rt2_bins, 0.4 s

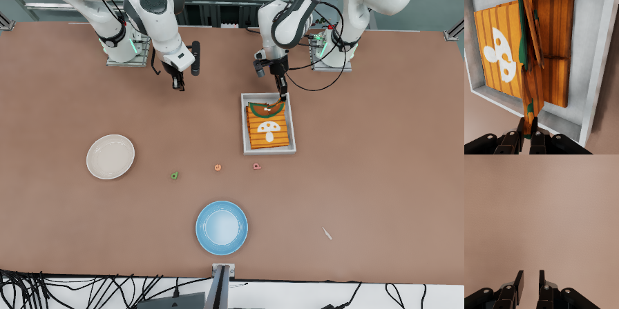R 290 -181 158, 0 1 -100, 100 5 0, 23. L 289 243 89, 52 27 -81, -83 -5 -56, 12. Camera 838 24 930, -32 0 -95, -2 100 1

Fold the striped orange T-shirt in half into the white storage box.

0 128 128 128 128 128 128 191 129 128 128 128 128 128 255
